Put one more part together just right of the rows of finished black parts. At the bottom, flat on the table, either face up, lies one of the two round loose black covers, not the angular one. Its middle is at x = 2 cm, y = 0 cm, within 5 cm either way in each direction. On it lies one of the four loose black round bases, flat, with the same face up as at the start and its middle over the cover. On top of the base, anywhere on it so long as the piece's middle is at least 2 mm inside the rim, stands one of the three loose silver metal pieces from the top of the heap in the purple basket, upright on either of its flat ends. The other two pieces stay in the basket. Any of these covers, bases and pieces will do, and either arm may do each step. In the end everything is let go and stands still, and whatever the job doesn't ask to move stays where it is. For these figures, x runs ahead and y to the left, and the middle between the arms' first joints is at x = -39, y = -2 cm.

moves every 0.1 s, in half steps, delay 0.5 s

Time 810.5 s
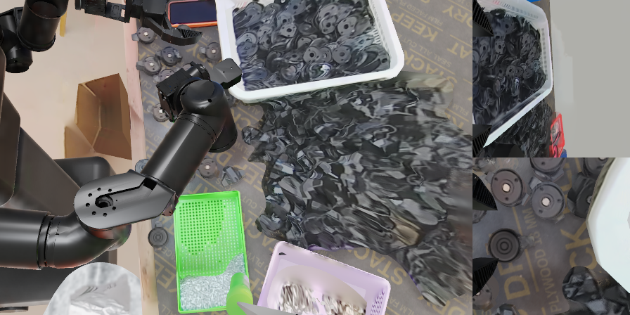C569 R476764362501600500563499423056e452684293 L488717410596526495494500400095e368748412

R480512501e501492498
R489506499
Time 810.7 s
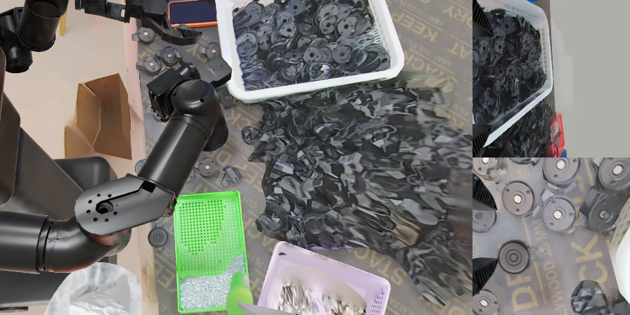C569 R471764362500600500565500424056e452685292 L488717410596526495494500400095e368748412

R488506501500498500500
R488508501
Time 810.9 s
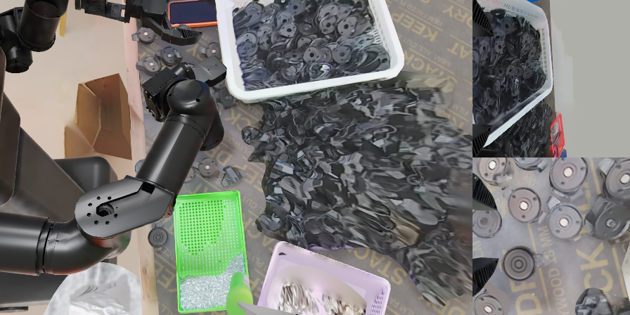C569 R469764363500600500566500425056e452685291 L488717410596526495494500400095e368748412

R486510502500496500500
R487508499
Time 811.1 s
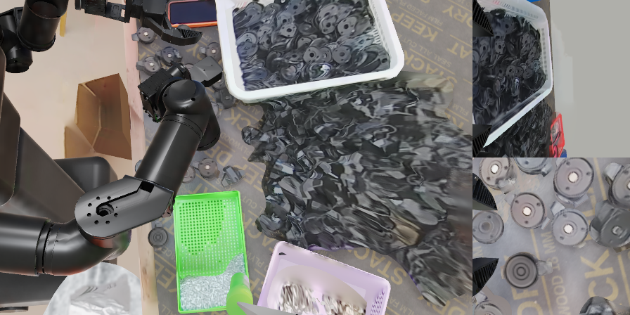C569 R467765363500600500567500426056e452685290 L488717410596526495494500400095e368748412

R490506501
R496504501
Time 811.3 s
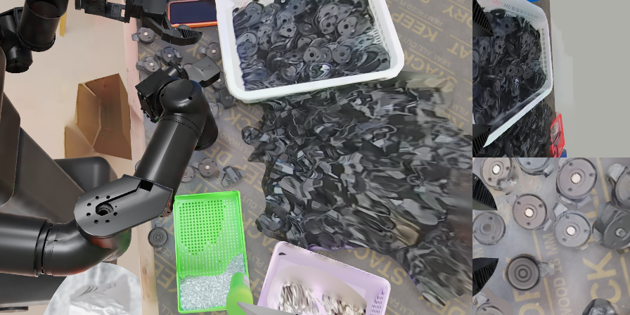C569 R466766363500600500567500426056e452685290 L488717410596526495494500400095e368748412

hold
hold
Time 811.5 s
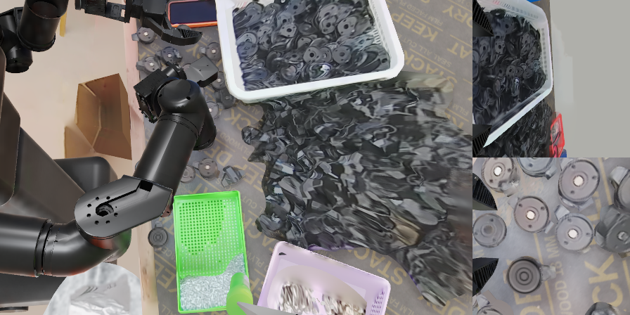C569 R466766363501600500568500426056e452685290 L488717410596526495494500400095e368748412

R496502501
hold
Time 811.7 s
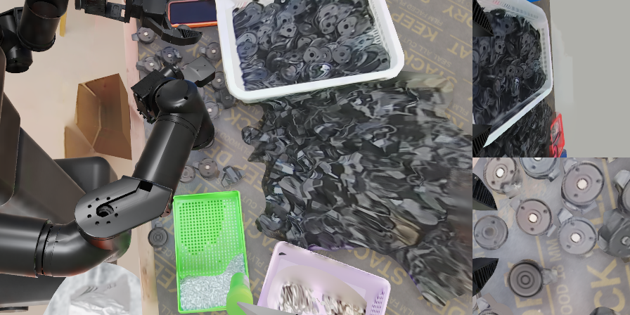C569 R465767363501600500568500427056e452685290 L488717410596526495494500400095e368748412

hold
hold
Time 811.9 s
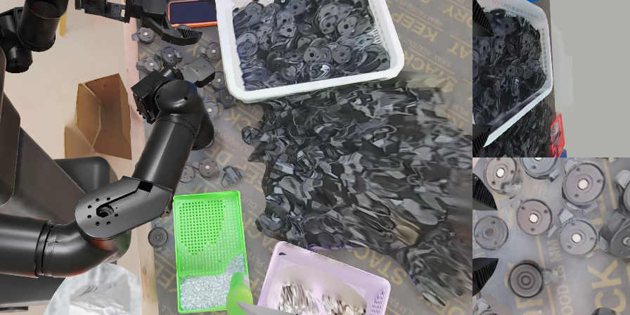C569 R464767363500600500568500427056e452686290 L488717410596526495494500400095e368748412

hold
R498508501
R498514501
R498514501
R500510500
R500506500501502502476
R500502500501502502476
R500500500500500500481
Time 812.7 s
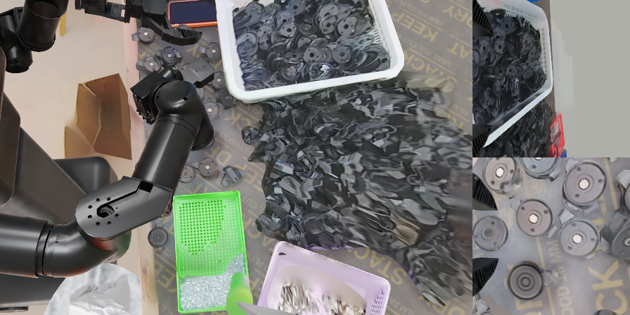C569 R464768363501600500569500427056e452686290 L488717410596526495494500400095e368748412

R498502499500500500491
R498502499500500500491
